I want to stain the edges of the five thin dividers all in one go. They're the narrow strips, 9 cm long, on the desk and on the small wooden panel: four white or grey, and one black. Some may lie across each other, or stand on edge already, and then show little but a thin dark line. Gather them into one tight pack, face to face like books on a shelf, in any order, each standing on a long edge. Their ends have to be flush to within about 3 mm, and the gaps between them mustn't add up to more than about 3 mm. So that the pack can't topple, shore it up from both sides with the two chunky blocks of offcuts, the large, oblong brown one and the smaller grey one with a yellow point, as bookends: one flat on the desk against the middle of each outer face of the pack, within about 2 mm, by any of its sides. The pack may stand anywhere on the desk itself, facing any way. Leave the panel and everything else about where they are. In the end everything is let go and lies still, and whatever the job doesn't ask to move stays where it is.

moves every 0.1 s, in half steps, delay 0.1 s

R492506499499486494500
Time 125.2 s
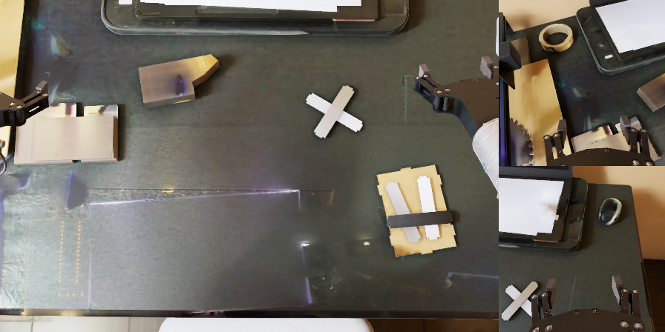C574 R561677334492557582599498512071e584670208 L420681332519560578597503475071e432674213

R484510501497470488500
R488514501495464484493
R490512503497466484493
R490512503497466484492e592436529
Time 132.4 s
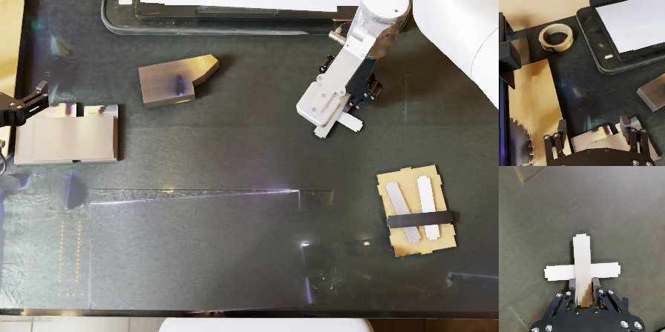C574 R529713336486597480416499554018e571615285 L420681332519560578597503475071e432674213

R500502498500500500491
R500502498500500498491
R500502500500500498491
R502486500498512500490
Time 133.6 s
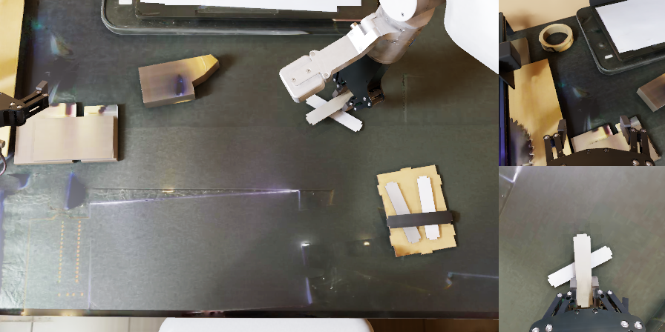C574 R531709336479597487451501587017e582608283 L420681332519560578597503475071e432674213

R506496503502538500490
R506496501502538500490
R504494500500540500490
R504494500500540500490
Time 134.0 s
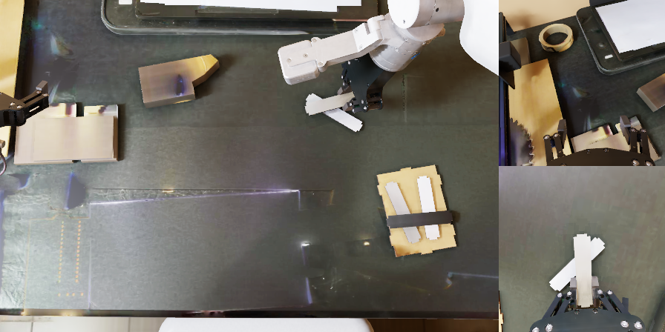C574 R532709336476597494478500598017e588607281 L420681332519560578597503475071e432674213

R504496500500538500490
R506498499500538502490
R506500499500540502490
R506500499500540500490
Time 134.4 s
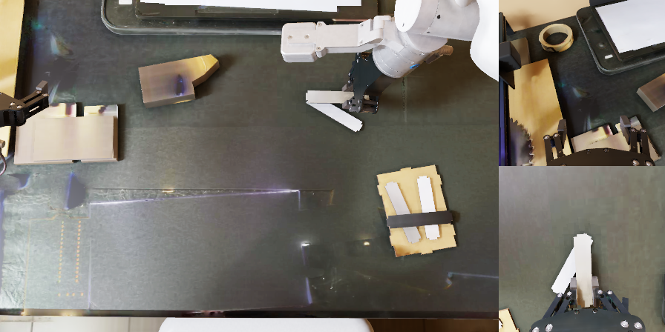C574 R533708336476597502507500600017e592608278 L420681332519560578597503475071e432674213

R504500498498540500490
R502500496498538500490
R504500496500538500490
R504500496500540502490
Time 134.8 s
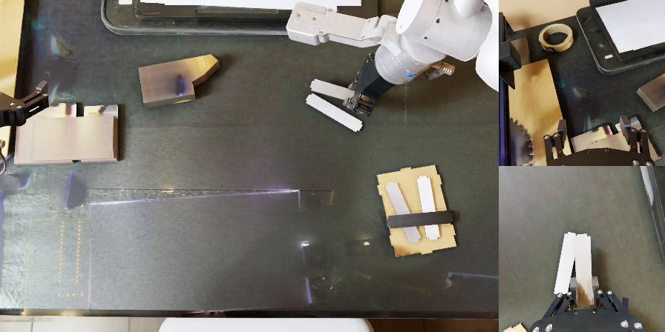C574 R534708336478597509535500594017e596611276 L420681332519560578597503475071e432674213

R506502497500540502490
R503504494498522500490
R499504494
hold
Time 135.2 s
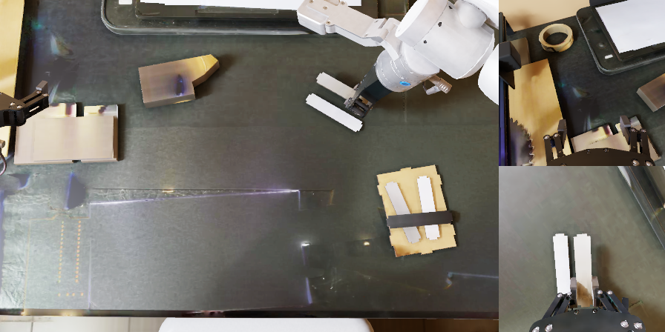C574 R535708336479597513554500584017e599616273 L420681332519560578597503475071e432674213

hold
hold
R495504489
R490508481
R490510477
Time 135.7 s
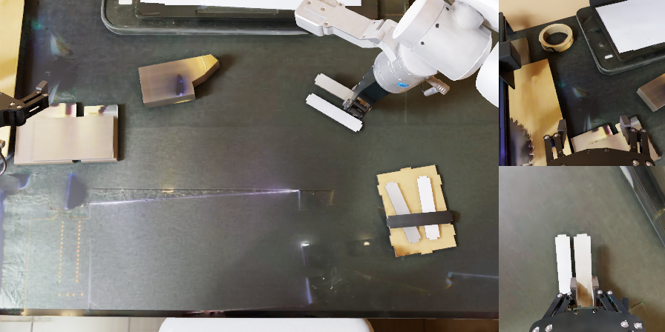C574 R534708335480597513554500584017e599616273 L420681332519560578597503475071e432674213

R494508481
R495506488
R495508489500502500490e500488502
R497510490e500486504
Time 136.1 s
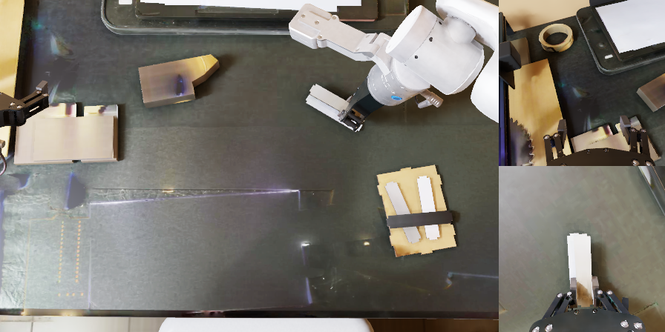C574 R532710332479597512554501584017e600618272 L420681332519560578597503475071e432674213

R499508494
R495506493
R497506494
R496504496
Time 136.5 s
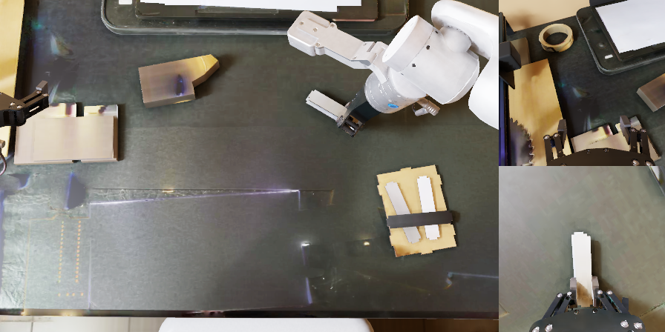C574 R532712330480597513554500584017e600616272 L420681332519560578597503475071e432674213

hold
hold
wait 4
R498500500500500500515
R498500500500500500515
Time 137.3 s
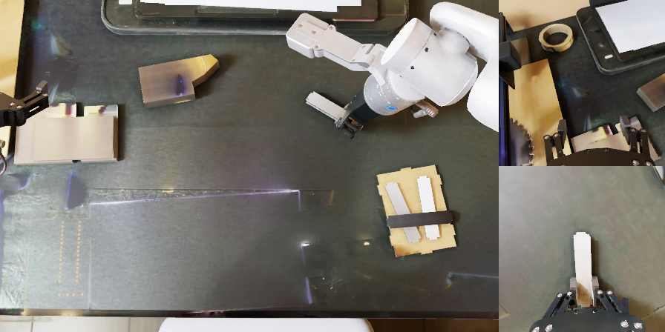C574 R531712330480597513554500584018e599617272 L420681332519560578597503475071e432674213

R500500500500500500512
hold
hold
hold
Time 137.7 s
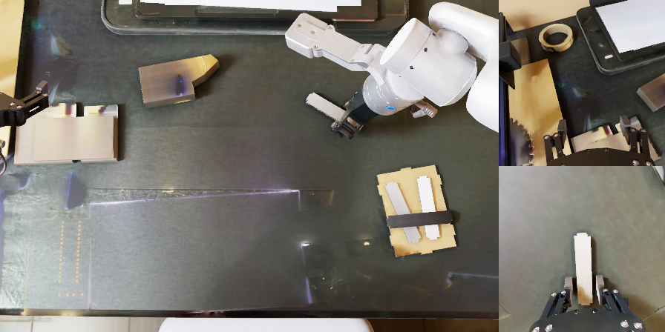C574 R531712330480597513554500584030e599617272 L420681332519560578597503475071e432674213

hold
R498504502
R496508504
R496508504e491492507
R498504502e495490506
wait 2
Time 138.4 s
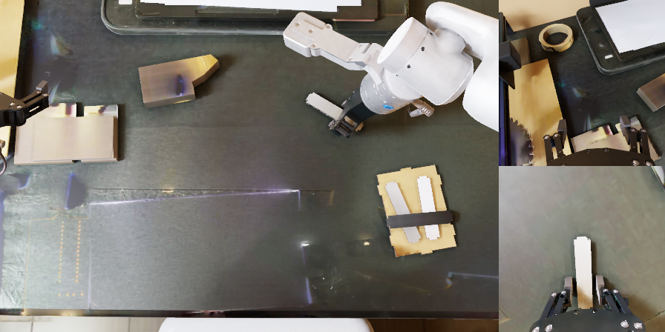C574 R530713331479597513554500584030e598616273 L420681332519560578597503475071e432674213

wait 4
R502504500500500500494
R502504500500500500494
R502504498500500500479
R502504498500500500482
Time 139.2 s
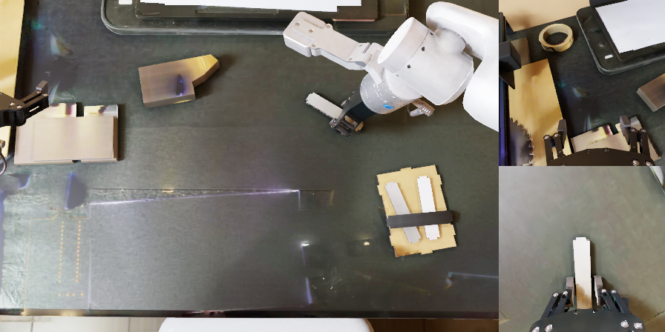C574 R530713331479597513554500584023e598616273 L420681332519560578597503475071e432674213

R500502498500500500488
R500500500500500500491
R500500500500500500491
R500500500500500500491
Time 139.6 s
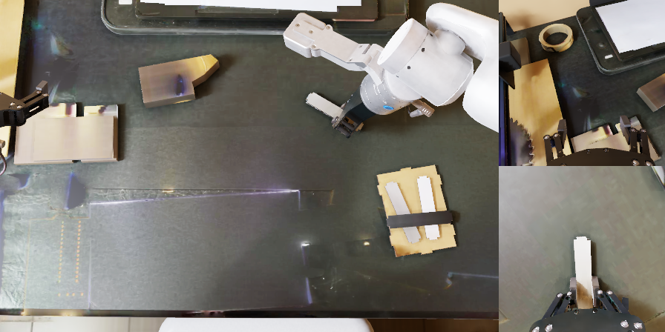C574 R530713331479597513554500584017e599615273 L420681332519560578597503475071e432674213

R516476481500490500490
R532452463500480500490
R546454458502474500490
R548470458502470500490e543446468
R542484464500476500490e532460475
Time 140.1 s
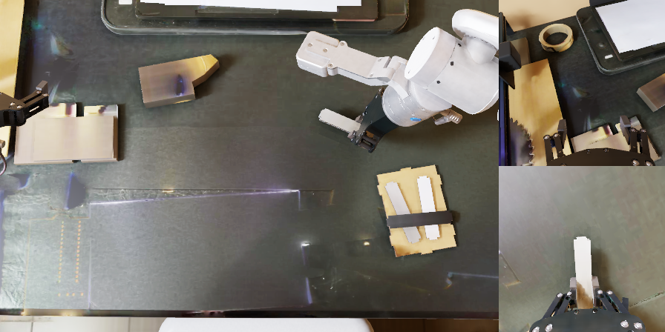C574 R536708322477597509540501591017e606609269 L420681332519560578597503475071e432674213

R541482466502476500490
R544484456502472500490
R540488461502478500490
R538492463502476500490
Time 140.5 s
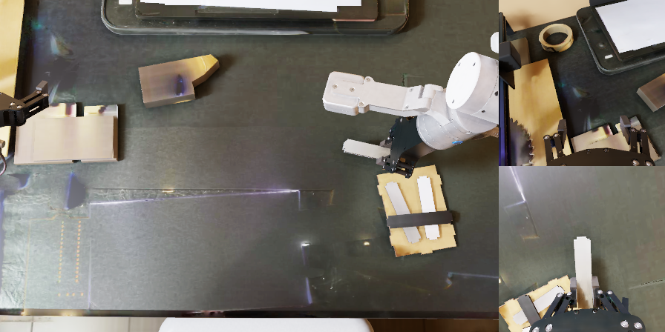C574 R545706313476597504522501597017e612603263 L420681332519560578597503475071e432674213

R538496459502474500490
R538496461500478500490
R522494482500488500490
R517496488502490500490
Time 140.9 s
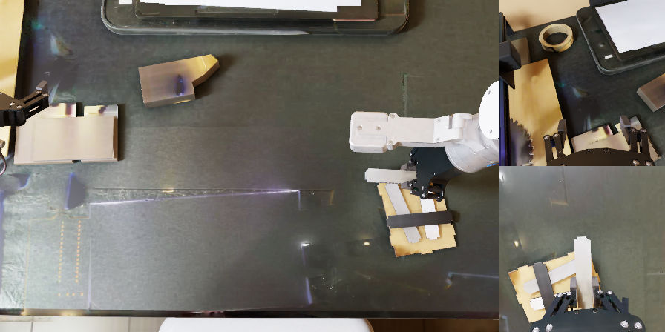C574 R552706305476597501506501600017e617600256 L420681332519560578597503475071e432674213

R516500483502488502490
R518500480500490502490
R515498485500490500490
R511498491502492500490
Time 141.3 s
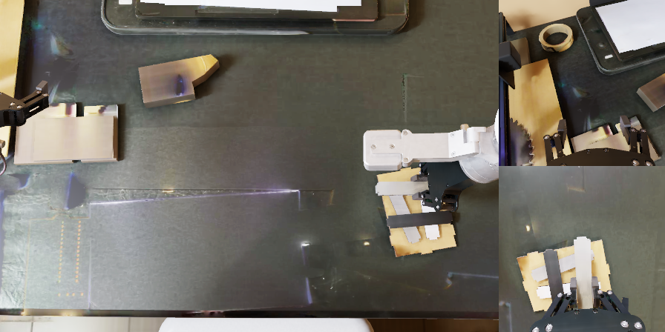C574 R555706301475597499498501600017e619599253 L420681332519560578597503475071e432674213

R509498493502494500490
R509498493502494500490
R509498493500494500490
R509498493500494500490
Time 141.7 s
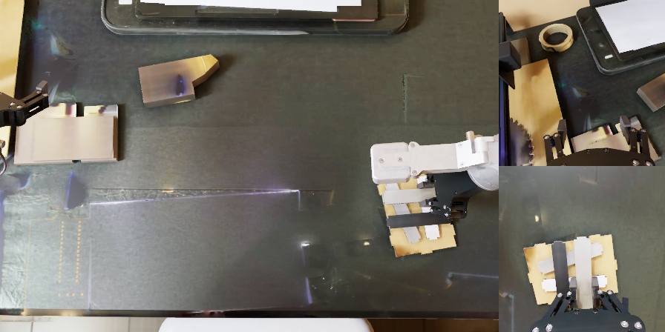C574 R557707299476597498493501600017e620599251 L420681332519560578597503475071e432674213

R506498497e507510487
Re507510491
hold
hold
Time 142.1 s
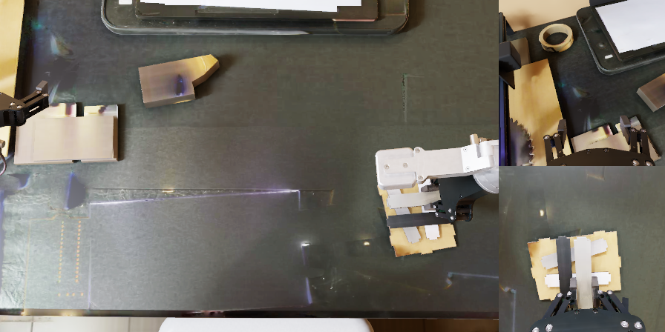C574 R558707298476597497491500600017e621600249 L420681332519560578597503475071e432674213

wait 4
R501504490
R504508480
R504510478
R504510482
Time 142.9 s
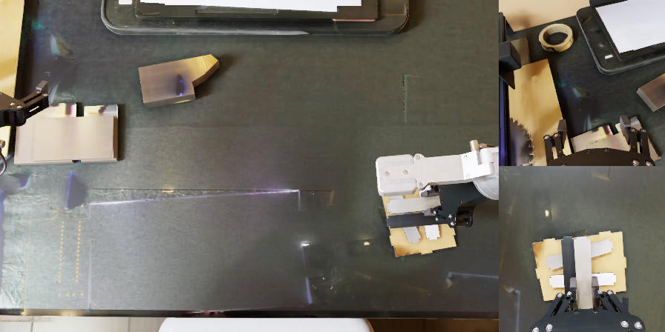C574 R558707296476597498491500600017e622600248 L420681332519560578597503475071e432674213

R503506486
R503508488
R503510490
R503514490
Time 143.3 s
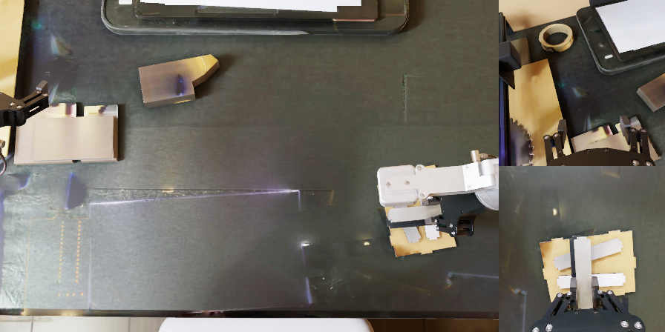C574 R559709293476597498491500600017e623601247 L420681332519560578597503475071e432674213

R501512490
R501508494
R500504498e503508492
R500502500e503508492
